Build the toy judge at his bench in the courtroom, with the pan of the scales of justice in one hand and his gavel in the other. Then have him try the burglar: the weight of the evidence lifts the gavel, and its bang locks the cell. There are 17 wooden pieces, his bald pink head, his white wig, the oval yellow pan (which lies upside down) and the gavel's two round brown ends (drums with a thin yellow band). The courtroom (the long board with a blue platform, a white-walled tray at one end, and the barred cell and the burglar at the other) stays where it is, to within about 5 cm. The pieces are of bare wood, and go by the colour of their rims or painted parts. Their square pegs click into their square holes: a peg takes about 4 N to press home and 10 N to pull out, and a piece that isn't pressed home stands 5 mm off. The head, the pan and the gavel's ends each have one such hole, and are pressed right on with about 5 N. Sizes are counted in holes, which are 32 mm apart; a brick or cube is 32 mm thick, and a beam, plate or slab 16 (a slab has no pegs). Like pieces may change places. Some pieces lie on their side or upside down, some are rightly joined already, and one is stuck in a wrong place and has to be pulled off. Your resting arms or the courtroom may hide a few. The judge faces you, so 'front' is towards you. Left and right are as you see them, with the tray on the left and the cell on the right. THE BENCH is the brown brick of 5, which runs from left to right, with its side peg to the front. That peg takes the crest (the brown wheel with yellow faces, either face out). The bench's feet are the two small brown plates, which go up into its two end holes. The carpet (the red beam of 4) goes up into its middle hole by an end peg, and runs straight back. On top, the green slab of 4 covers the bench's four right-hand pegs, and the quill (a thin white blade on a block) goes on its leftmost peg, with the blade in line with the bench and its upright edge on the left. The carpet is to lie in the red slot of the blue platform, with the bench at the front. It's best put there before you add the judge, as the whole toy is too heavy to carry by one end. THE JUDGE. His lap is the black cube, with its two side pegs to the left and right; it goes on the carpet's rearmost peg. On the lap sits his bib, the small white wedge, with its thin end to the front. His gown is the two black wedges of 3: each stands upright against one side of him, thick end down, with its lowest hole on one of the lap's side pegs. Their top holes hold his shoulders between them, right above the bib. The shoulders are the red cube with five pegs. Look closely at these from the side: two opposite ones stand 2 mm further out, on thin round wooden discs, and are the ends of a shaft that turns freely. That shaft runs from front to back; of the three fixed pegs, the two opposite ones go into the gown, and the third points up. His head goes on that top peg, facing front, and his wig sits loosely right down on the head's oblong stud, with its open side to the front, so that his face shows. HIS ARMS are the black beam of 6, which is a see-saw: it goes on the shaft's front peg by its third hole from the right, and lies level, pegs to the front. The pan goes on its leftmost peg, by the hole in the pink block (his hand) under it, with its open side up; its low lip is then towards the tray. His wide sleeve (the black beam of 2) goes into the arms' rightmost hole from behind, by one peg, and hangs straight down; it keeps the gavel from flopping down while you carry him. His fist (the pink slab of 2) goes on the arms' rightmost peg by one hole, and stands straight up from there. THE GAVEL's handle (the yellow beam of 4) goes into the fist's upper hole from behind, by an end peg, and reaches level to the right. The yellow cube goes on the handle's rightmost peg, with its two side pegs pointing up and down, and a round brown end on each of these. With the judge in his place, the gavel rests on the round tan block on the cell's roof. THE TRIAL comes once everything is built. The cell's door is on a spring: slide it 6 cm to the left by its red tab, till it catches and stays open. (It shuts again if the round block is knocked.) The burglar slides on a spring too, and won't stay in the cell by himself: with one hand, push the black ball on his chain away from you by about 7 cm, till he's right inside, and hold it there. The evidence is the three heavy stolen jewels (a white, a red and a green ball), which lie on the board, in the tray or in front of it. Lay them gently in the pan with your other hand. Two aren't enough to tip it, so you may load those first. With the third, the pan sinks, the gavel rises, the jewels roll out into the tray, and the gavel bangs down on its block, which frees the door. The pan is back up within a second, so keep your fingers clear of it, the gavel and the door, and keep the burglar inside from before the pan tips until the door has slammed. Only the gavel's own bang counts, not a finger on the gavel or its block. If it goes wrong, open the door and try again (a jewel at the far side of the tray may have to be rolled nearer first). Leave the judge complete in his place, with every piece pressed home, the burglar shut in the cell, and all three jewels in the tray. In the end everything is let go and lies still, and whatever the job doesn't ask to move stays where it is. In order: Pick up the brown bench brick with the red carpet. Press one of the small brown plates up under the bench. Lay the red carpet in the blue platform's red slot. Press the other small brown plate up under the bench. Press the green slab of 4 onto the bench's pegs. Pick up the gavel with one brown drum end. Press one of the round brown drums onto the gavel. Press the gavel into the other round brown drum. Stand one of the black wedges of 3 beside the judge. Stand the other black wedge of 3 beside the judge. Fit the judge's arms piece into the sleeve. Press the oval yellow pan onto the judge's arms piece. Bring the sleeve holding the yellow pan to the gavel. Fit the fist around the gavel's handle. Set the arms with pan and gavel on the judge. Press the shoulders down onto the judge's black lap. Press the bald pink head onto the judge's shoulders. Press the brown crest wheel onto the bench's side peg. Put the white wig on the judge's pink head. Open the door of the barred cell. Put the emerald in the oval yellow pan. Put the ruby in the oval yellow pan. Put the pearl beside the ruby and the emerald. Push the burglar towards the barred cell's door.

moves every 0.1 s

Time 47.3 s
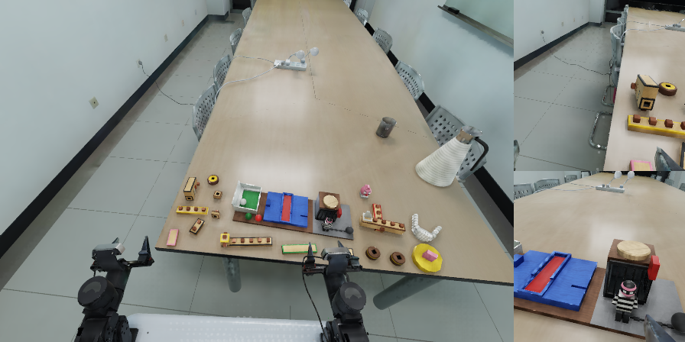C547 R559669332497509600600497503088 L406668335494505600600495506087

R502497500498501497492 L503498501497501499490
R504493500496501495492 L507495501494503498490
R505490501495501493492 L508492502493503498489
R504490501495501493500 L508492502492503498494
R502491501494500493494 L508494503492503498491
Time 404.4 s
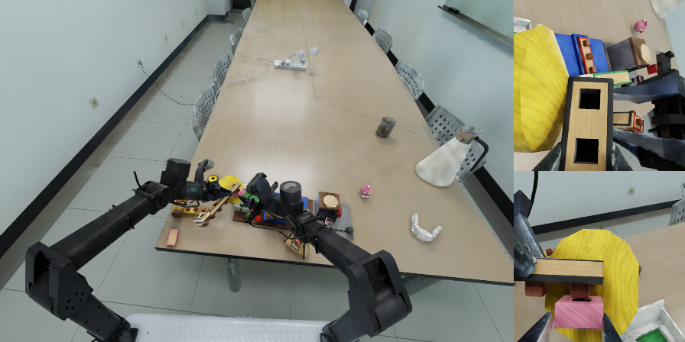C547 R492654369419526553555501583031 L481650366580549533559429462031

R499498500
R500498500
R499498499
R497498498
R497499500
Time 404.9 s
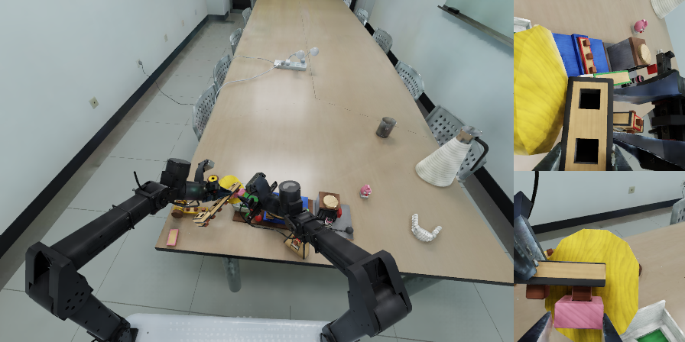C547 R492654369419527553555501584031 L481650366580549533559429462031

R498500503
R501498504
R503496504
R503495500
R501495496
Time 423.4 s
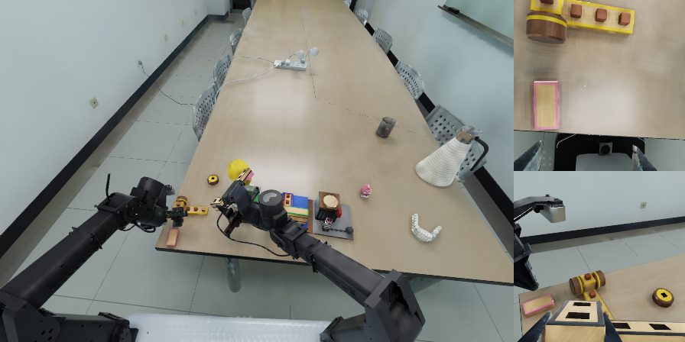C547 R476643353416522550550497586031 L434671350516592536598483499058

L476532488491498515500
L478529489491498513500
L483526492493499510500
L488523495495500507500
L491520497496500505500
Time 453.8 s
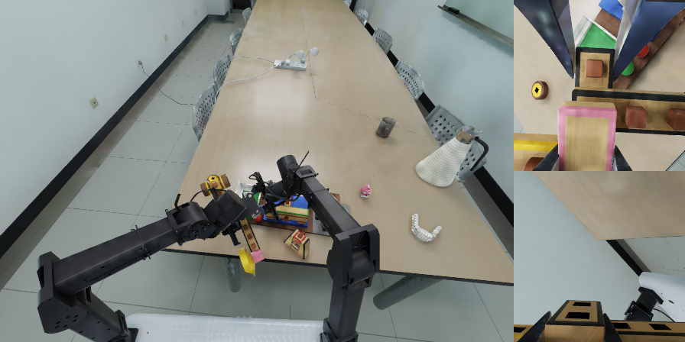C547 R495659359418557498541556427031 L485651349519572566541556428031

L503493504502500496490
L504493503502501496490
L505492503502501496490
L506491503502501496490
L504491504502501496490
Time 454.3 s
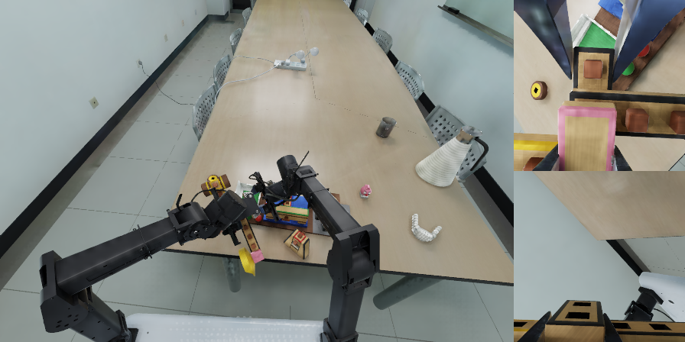C547 R495659359418557498541556427031 L485652350519572566541556428031

L502489505502501496490
L502490503502500495490
L502492500503500496490
L504492500503500496490
L506492500502500496490
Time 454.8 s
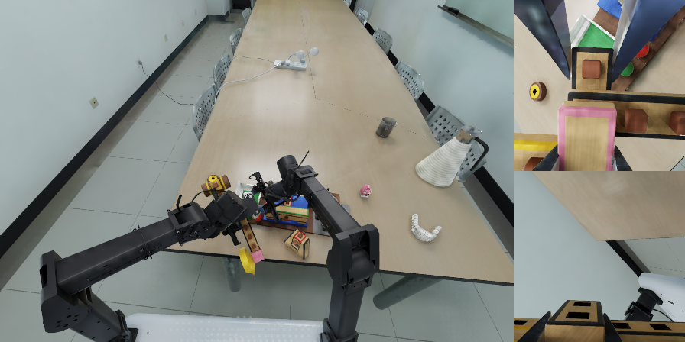C547 R495659360418557498541555427031 L485653350519572566541556427031

L505490503502500496490
L505488505503500496490
L502487505503500496490
L500488505502500497490
L499490503502500496490
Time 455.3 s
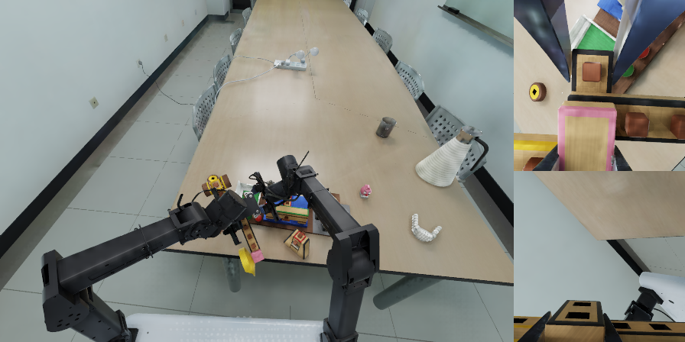C547 R495659360418557498540556427031 L485653351519572566541555427031

L499491500502500496490
L503491500503500496490
L505490499502500496490
L503489502503500497490
L502488504503500497490
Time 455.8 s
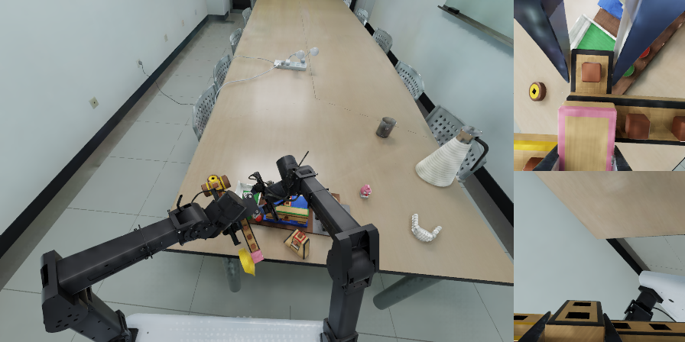C547 R494659359418557497541556427031 L485653351519572566541556428031

R498496497500499502490 L500492505502500498490
R496491495499498504490 L499496506501500499490
R495490494499498505490 L499497505
R494488492499497506490 L499498505501499499490
R493486491498496507490 L498500505
R492484489498496508490 L497501505501499500490
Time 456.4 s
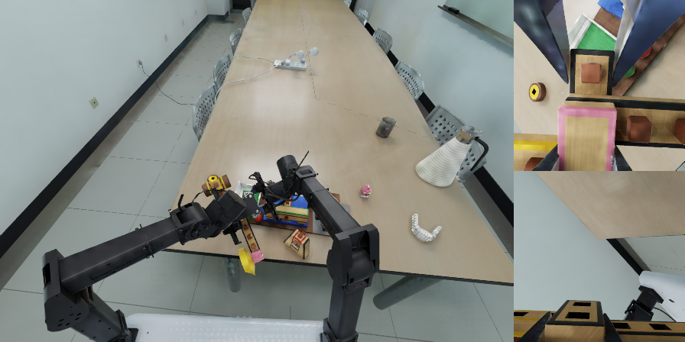C547 R495658359417556497540556427031 L485654351519572566541556428031

R491481487497495509490 L496502505500499501490
R490481487498495510490 L496502505
R491482488497496509490 L495501505
R492483488497496508490 L494501505501498501490
R491482488498495508490 L495501504
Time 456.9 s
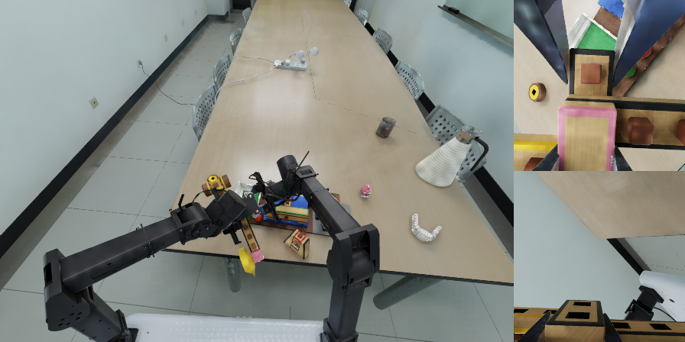C547 R495658359417556498540556427031 L485654352519572566541556428031

R491482489499495509490 L496502503500499501490
R491482488498495509490 L495501503
R490482487497495509490 L495501503
R490482487497495509490 L495501503
R491482487497495509490 L495501503
R491482487497495509490 L495501503
R490482487497495509490 L495501503
R490482488498495509490 L495501503
R491482487497495509490 L495501503
R491482487497495509490 L495501503
R490482487497495509490 L495501503
R493487491498497506490 L498497503501499499490
R496493495499498504490 L500493502501499498490
R498496497500499502490 L501490502502500497490
R500499500501500500490 L503488501502500496490
L503489501502500496490
L502489501502500496490
L502489501502501496514
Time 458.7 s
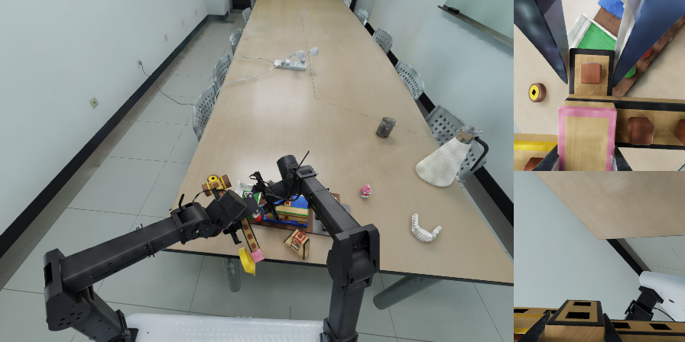C547 R495658359418557498540556427031 L485654352519572566541556428031

L502490501502501496511
L503489501502500496509
R499498499 L504490500502500496500
R499498499 L503490500502500496500
R499498499 L504490500502501496500
R499498499 L504490500502501496500
R499498499 L503490500502500496500
L501482492501500496500
L499473483501500496500
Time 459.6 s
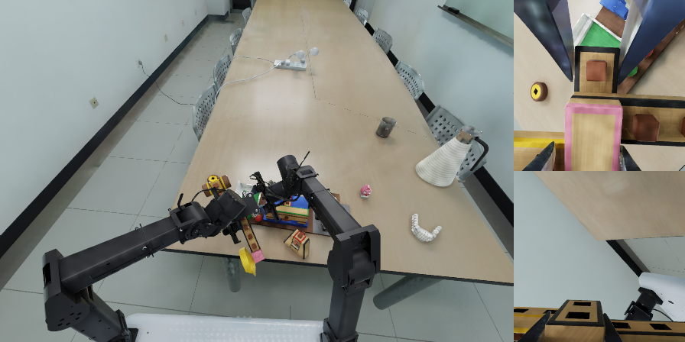C547 R495658359418557498540556428031 L484653351518572567541556428040

L495465475501501497505
L496463472501501497505
L495468475
R496498494502498498490 L499478478501505503500
R494496488504496495490 L503485481502511510500
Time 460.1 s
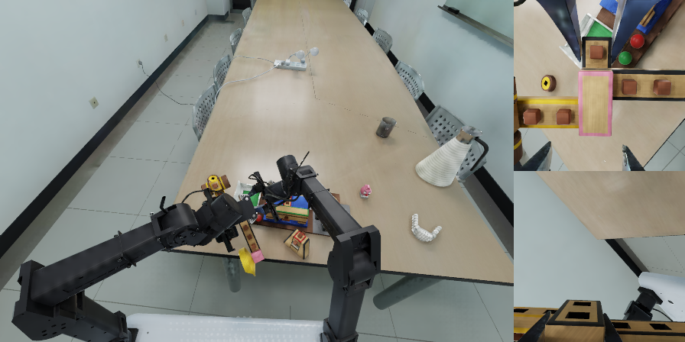C547 R494658358418558498542557429031 L483641341518572567536559427045

R494496483506495492490 L507490484503514514500
R496497482507495491490 L508494486503515515500
R498498487506496492490 L507496488502515515505
R499500490505497493490 L507495488502515514505
R501502495503499495490 L508495488503515514500
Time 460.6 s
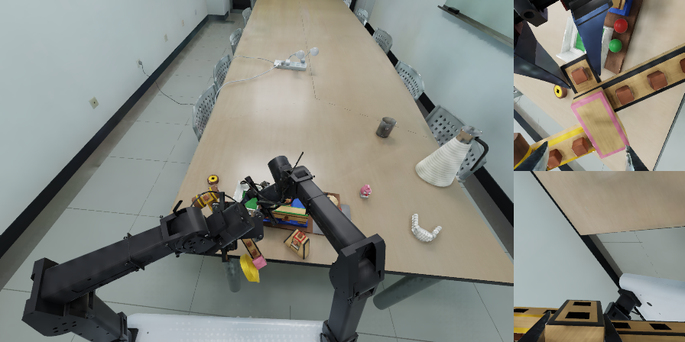C547 R491655351424565497552558438031 L485641335513575565501566425049

R502502499502500497490 L508496488503515515500
R502503501 L507496489503515515500
R502504501 L507496489502515515500
R502503501 L507495489502515514500
R502503502 L507496488502515514500
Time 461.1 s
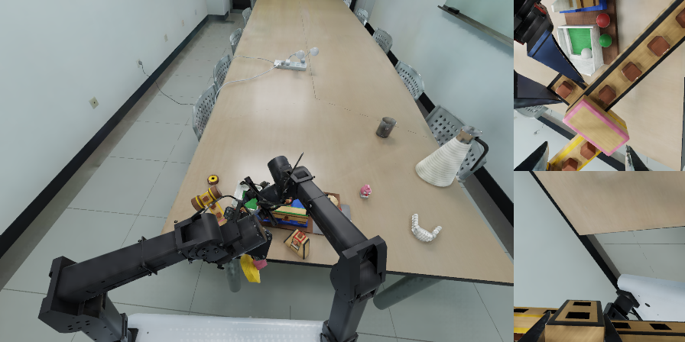C547 R491655351424565497553558438031 L489641330508576565467563430049

R502503502 L506496488502516515500
R502503502 L506496489502516515500
R502503502 L506496489502516515500
R502502502 L506497489502515514500
R502503502 L506497489502515514500
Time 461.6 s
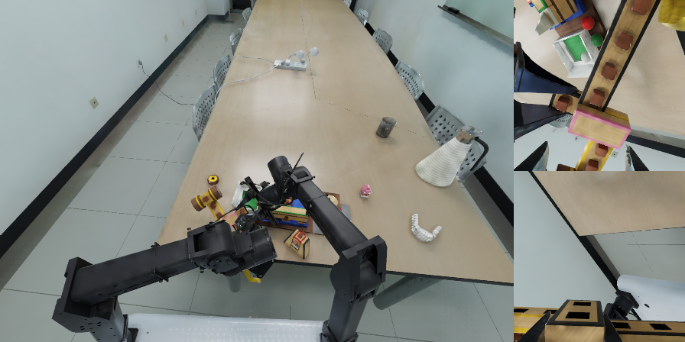C547 R491655351425566497553558438031 L491642326504576565436552443049

R501502501 L506497490502515515500
R501502501 L505498492502515514500
R501502501 L504500493502515514500
R501502501 L503504501502510508500
R501502501 L502508507501505502500
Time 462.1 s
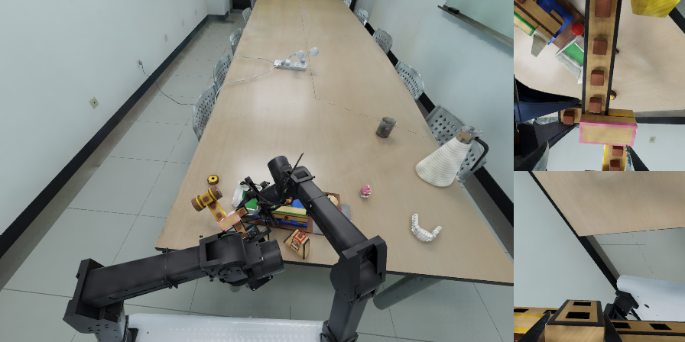C547 R492655351425566497553558438031 L493645324500574567416536459049

R501502501 L503508510
L503502509500500496500
L503500505500501496500
L502501503500501497500
L503500503499501497500
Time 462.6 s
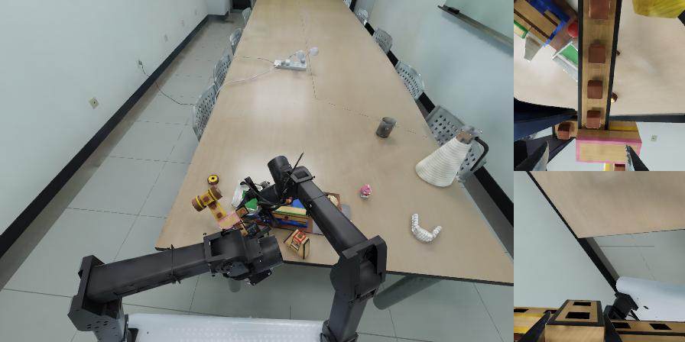C547 R492655351425567498553558438031 L493649329499574568416536459049

L503499503499501496500
L502500503499501496500
L503501502499501496500
L503497500499501496500
L503495498499501496500
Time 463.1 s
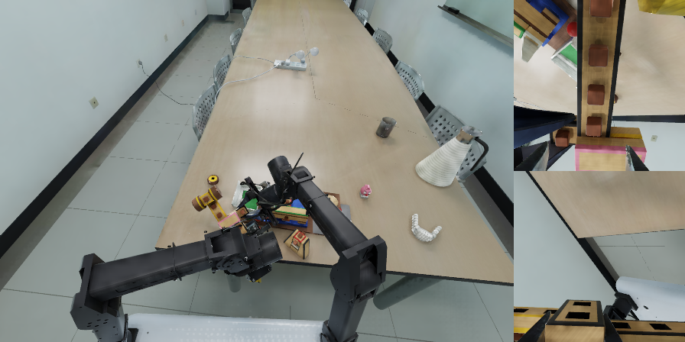C547 R492655351425567498553558438031 L493651331499574568416536459049

L503495497499501496500
L503495497499501496500
L503495497499501496500
L502495497499501496500
L502495497499501496500
L502496497499501497500
L502497497
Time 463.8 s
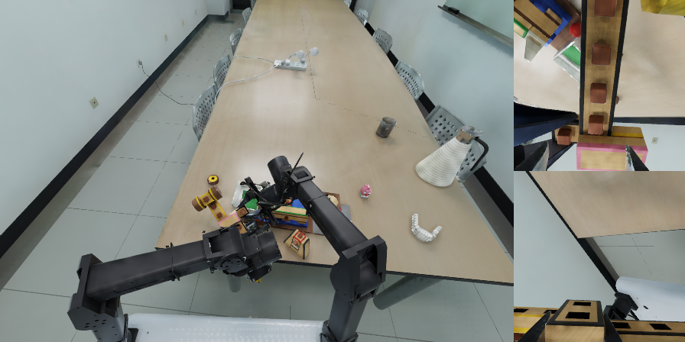C547 R492656351425567498553558438031 L493650331500574568417538459049

L502497497
L502497498
L502497498
L502497497
L502497497
L501497498
L501497498
L502497498
L502497497
L502497497
L501497498
L501497498
L502497498
L502497498
L502497497
L502497497
L500505501499501500500
L499513505499502503500
L499511504
L502508506
L503508507
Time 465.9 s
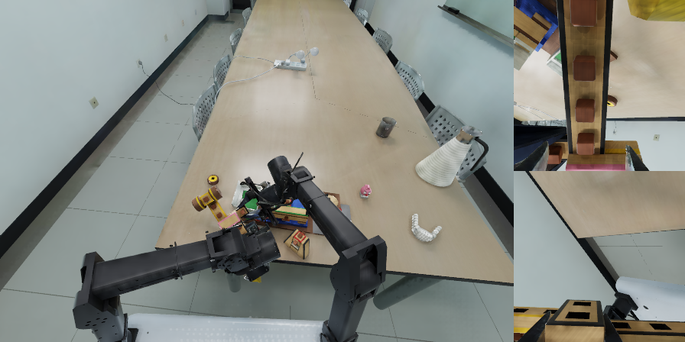C547 R492656351425567498553558438031 L492656333498574567415534460049

L503506507
L503505506
L503504505
L503504504
L503502503
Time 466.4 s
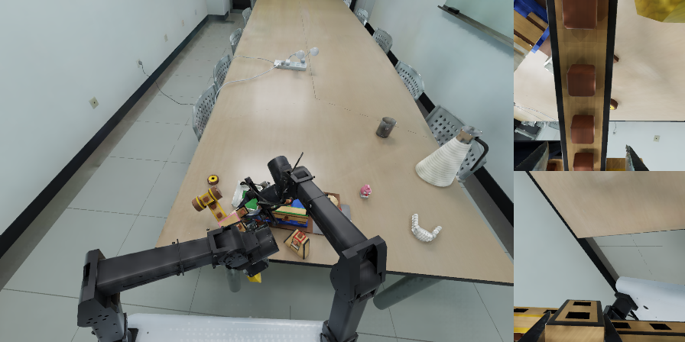C547 R492656351425567498553558438031 L492659336498574567415534460049

L503503503
L503504503
L503502502
L503500500
L503500499
